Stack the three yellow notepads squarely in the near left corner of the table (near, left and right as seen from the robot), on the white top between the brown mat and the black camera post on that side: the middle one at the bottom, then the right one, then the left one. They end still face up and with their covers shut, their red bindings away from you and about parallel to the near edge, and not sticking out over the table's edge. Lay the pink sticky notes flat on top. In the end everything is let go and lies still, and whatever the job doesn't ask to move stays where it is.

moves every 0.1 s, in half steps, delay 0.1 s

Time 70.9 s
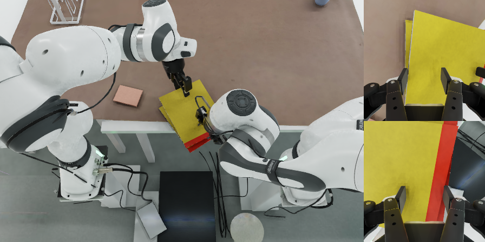C564 R519720346482596523556529422055e620606276 L500713382520595475557468425056e426595310

R494474544516504507500e498534460 L512526451492508496500
R494472546516504507500 L512524453492508498500
R494470548518504505500 L512522457492508496500
R494468550518502505500 L512522457494508496500
R494468550516502505500 L512522457494508496500
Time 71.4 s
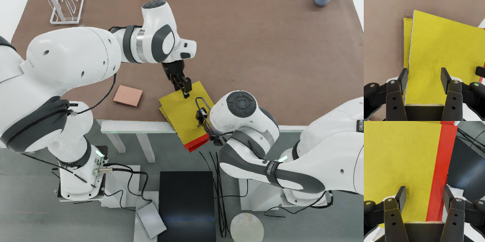C564 R519721346482596523555529422055e620606275 L500713381520595474557467425056e426595310

R494468548516502505500 L512522457492508496500
R494468548516502505500 L512520455492508498500
R494470548516500505500 L512526455492506498500
R496472550516498505500 L512534455492504498500
R496474550516496505500 L512540455492502498500
R498476552516494505500 L512546455492500496500
R500478554516492507500 L512548453490498496500
R500480554516492507500 L514548453490498496500
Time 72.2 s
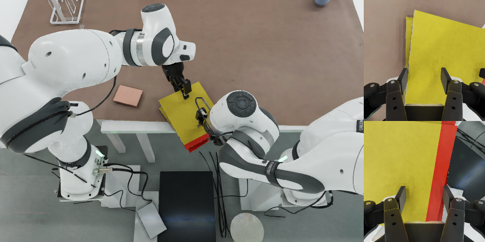C564 R519721346481596523556529423055e620606275 L500716381520595476558469425056e426596310

R500480554516494507500e497524472 L516540453490500496500
R500480552516494507500e497522474 L518538453488502497500
R500482552516494505500 L520538453488500497500
R502480554516494505500 L520536455488500497500
R502482554516494505500 L520538455488500497500
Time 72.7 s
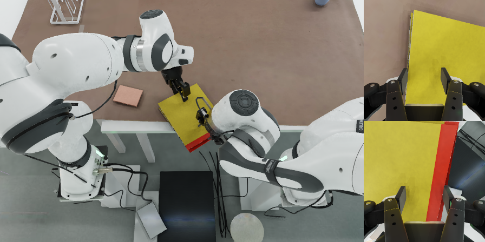C564 R519721347480596522559530425055e620606275 L499720381521595478561469427056e427596310

R502482552516494505500 L520538453488498497500
R500482550514494505500e495520476 L522534453486500497500
R498480548514496507500 L522528453486500497500
R498480548514498505500 L524522455488502497500
R498478550516498505500 L524518455488502497500
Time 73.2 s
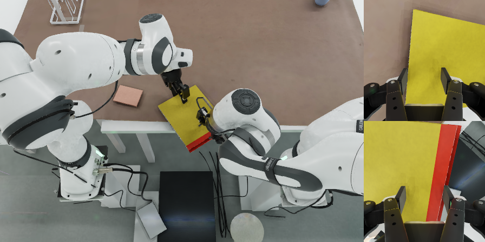C564 R520722347479595521561530426055e620606275 L498723381521595478562469428056e428595312

R498478548516498505500 L526516455488502497500
R498478548516498505500 L524516455488502497500
R498478548516500505500 L524516455488502497500
R498478548516500505500 L524516455488502497500
R498478548516500505500 L524516455488502497500
R498482548516500505500 L526520455488502497500
R500486548516500505500 L526522453488502497500
R500490548516500505500 L528524453488502497500
R502494546516500505500 L528526453488502497500
R502496546514500505500 L528526453488502497500
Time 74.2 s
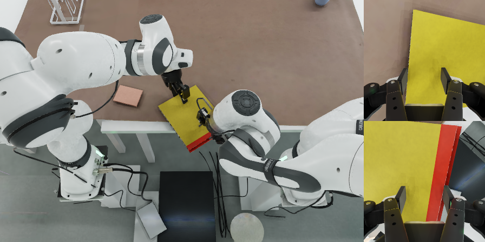C564 R520723347479595522561530427055e619607274 L498724381521595478562470428056e428595312

R502498546514500505500 L528526453486502495500
R500496544512498505500e483512485 L528524451486502495500
R500492544512498503500e483512485 L528522451486502495500
R500490544512498503500 L528522451486504497500
R498486544512500503500 L526520451486504497500
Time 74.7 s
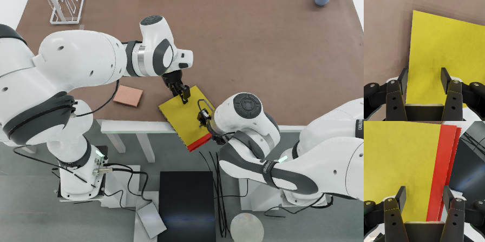C564 R520725348478595523561532427055e618607274 L499725382522595478563470428056e428595314

R498486544512500503500 L526520451486504497500
R498486542512498503500 L526518449486504497500
R498486542512498503500 L526518449486504497500
R498486542512498503500 L526518449488504497500
R500486538512500503500 L522516455488506497500
R501488534510502504500 L520514459488508497500
R503490524510506504500 L513512469488510497500
R507492516510510502500 L507508478488514499500
R510494506510512502500e522544455 L501506488490518498500
R512494497510512502500e530552449 L494502498490520498500
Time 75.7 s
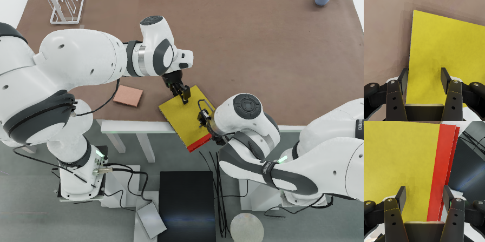C564 R521725347479595523559531426055e618608273 L499725381522595477562469428055e428595315

R514488493510512500500 L486500507492520500500
R518484491508510498500 L481498513494518502500
R518468491506508498500 L480486511496516502500
R520454495506506498500 L482476509498514504500
R521434515504504496500 L476464505502516508500
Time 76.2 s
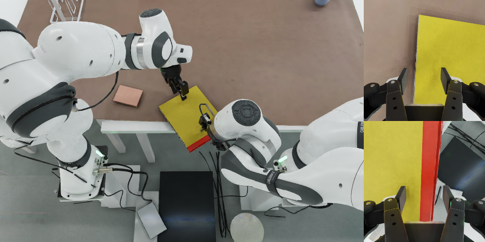C564 R522725343481595523555530422055e622611270 L497722385521595475558468426055e428595316

R524420535504502494500 L470454501506518510500
R525426565504502494500e509540466 L458462498511522514500
R526438587504502492500e477524473 L450474494513526515500
R528452599504500492500 L446488492513528515500
R531460609504498490500 L442498493513530515508
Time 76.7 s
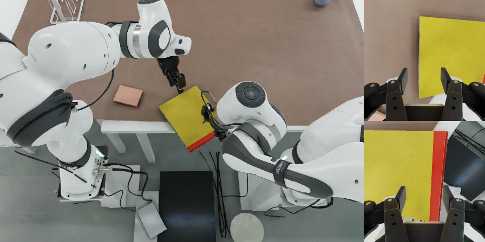C564 R523715348481596520554527420055e625614267 L494714387517596476554471421055e427595311

R533466611501498488500 L436506493511530516508
R535470609499498488500 L432510491509530518507
R528480581497498488500 L440512491507526516500
R531484577496496490500e437478521 L440512491507526516500
R535486577493496488500e437474529 L436514491507530516500
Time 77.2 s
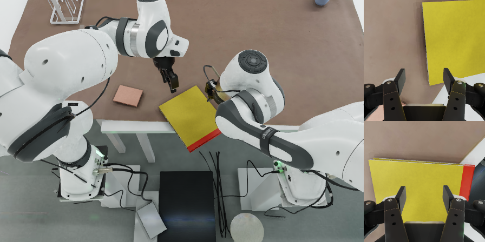C564 R527709366484597520554525420055e614612268 L488712387508598480545478413063e427597305

R544484588495496488500 L430514491507532518500
R537486572495496488500 L438514491507526516500
R543488570493496488500 L436514491507528516508
R549488572493496488500 L432516491507530518508e493508474
R557488580491496488500 L426516493507532520508e491508474
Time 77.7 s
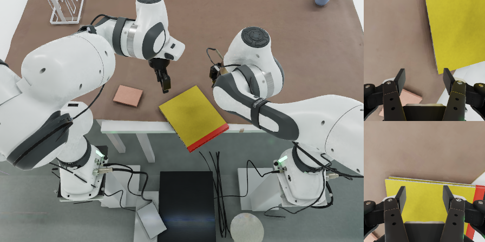C564 R532707380486598517554522419055e604607274 L481712388500599483534484407067e426598302

R549490564494496490500 L438516491505528516500
R555494562492496490500 L438518493503528516505
R563494561491496488500 L432520493503530518500
R573494567491496488500 L426520495503534520500
R562494555494496490500 L436518493503528518500
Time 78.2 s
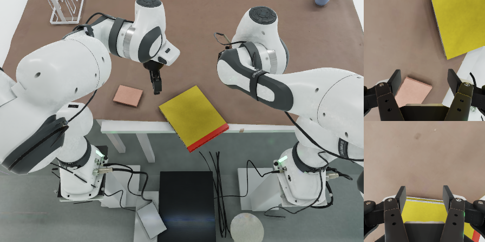C564 R541705392489598514555517418055e598602281 L473713388492599487522489403075e424598300

R566496551492496490500 L436518493503528518500
R574498549491494488500 L434520493503530520500
R584498552491494488500 L428522493503534522500
R572500543494494490500 L436520493503528518500
R576502539492496490500 L436520495501528518507
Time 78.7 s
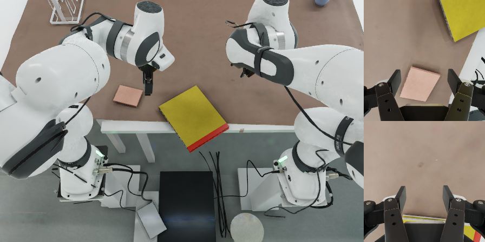C564 R552705402491599510555513418055e595599289 L465714388483598490510491401075e424599298

R584504536491496488500 L434522497501530518508
R594504540491494488500 L430524497501532520507
R579502531492494490500 L440522497501528518500
R583504528492494490500 L442524499503528518500
R589506524492494490500 L440526501503530518500
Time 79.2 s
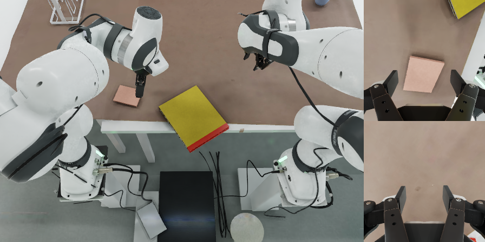C564 R565705409494600507555510417055e593596296 L457716388475596491499491400083e424600297

R593506524491494488500 L438528501503530520500
R583506518492496490500 L442526501501526518500
R575506515492496490500 L448528500501524516506
R566504509492494492500 L452526500501524516506
R560504507492494492500 L456526500501522514506
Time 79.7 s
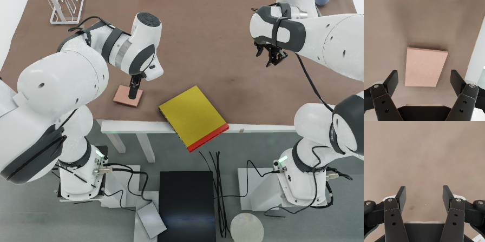C564 R578707414496600504555506417055e592594301 L451719388469595494489490401086e424600297

R554502506494494492500 L460526500501520514500
R548502504494494492500e491498516 L462524502501520512500
R542502502494494492500 L464522502501518512500
R538500500496494492500 L468520501501516512500
R536502498496494492500 L470524501501516512500
